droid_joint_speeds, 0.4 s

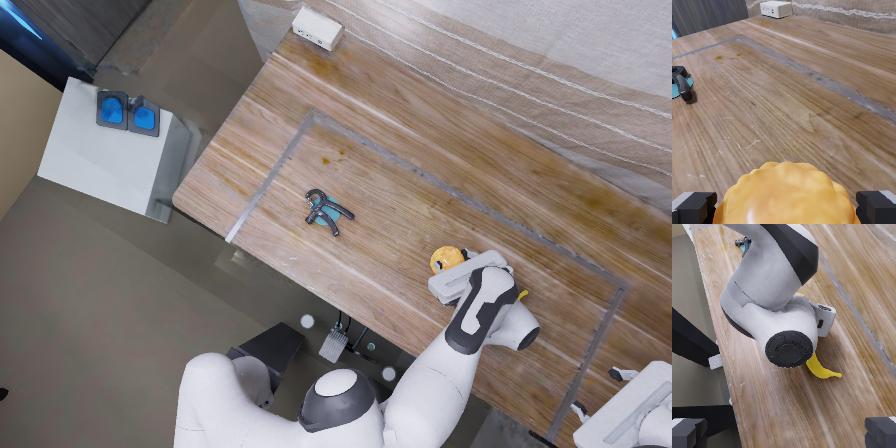R joints 12 -25 -26 -130 11 110 -40, 435 -325 426, 12 35 -93, 93 -35 -1, 78. L joints -62 48 27 -95 34 123 -71, 576 -62 93, 37 65 -66, 81 -57 -11, 69. Camera 356 156 1181, 13 9 -99, 51 -86 -1

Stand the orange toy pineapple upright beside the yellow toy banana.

[0.00, 0.00, 0.00, 0.00, 0.00, 0.00, 0.00, 0.00, 0.01, -0.01, -0.01, -0.01, 0.00, 0.01, 0.01, 0.00]
